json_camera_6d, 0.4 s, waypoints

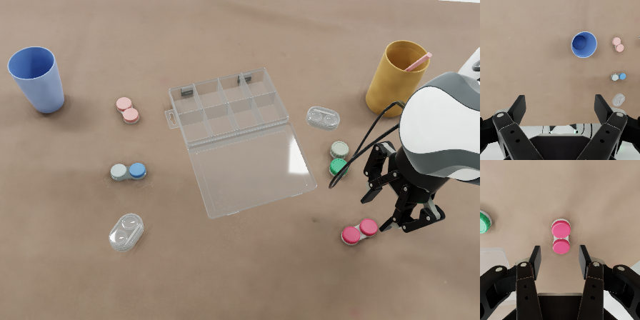R 213 81 730, -28 60 75, 42 78 -47, 49. L -418 -269 568, -5 57 82, 100 8 1, 87. Camera 711, 5 -54 -84
{"right": {"position": [0.213, 0.081, 0.730], "rotation": [0.865, -0.183, 0.467, 0.418, 0.778, -0.469], "gripper": 0.049}, "left": {"position": [-0.418, -0.269, 0.568], "rotation": [0.059, -0.819, 0.570, 0.997, 0.079, 0.010], "gripper": 0.087}}

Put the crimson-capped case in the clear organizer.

{"right": {"position": [0.213, 0.106, 0.770], "rotation": [0.875, -0.154, 0.460, 0.395, 0.776, -0.491], "gripper": 0.049}, "left": {"position": [-0.418, -0.269, 0.568], "rotation": [0.059, -0.819, 0.570, 0.997, 0.079, 0.010], "gripper": 0.087}}
